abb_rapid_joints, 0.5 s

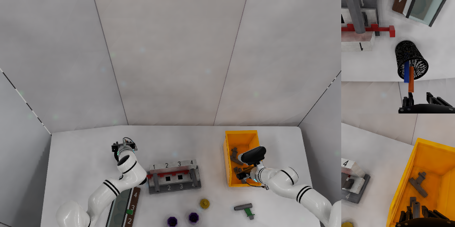R joints 48 72 -150 -69 -99 -36 191, 467 -250 92, 38 17 -91, 39 -92 -1, 29. L joints -60 -94 123 61 150 69 -56, 570 234 174, 59 20 -78, -14 98 14, 29. Camera 56 58 1359, 48 -2 -88, -3 -100 0
T_ROB_R: MoveAbsJ [48.2,72.3,-149.8,-68.9,-98.5,-35.7,190.9], vmax, fine, tool0;
T_ROB_R: g_MoveTo 29.1;
T_ROB_L: MoveAbsJ [-60.4,-94.3,123.2,61.4,150.5,68.6,-55.9], vmax, fine, tool0;
T_ROB_L: g_MoveTo 29.0;

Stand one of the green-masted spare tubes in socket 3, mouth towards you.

T_ROB_R: MoveAbsJ [49.5,65.8,-146.2,-75.8,-97.7,-40.8,193.2], vmax, fine, tool0;
T_ROB_R: g_MoveTo 30.4;
T_ROB_L: MoveAbsJ [-60.9,-91.6,119.8,67.2,149.7,74.7,-54.9], vmax, fine, tool0;
T_ROB_L: g_MoveTo 29.7;
